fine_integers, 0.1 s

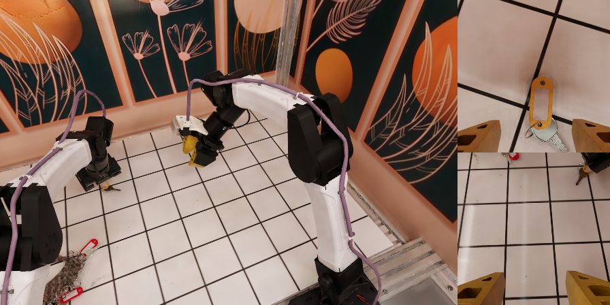R 405 -108 171, 2 69 -73, 100 -2 1, 43. L 539 141 47, 41 17 -90, 33 -94 -2, 49. Camera -121 1 719, 65 -27 -71, -39 -92 0
40549,-10843,17145,-17960,-17663,-7211,4338,53941,14068,4664,-29252,-4948,-6790,4910

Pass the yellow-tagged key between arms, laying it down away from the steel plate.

40559,-10839,17154,-17952,-17673,-7216,4428,54634,14165,4016,-29404,-4681,-6936,4958
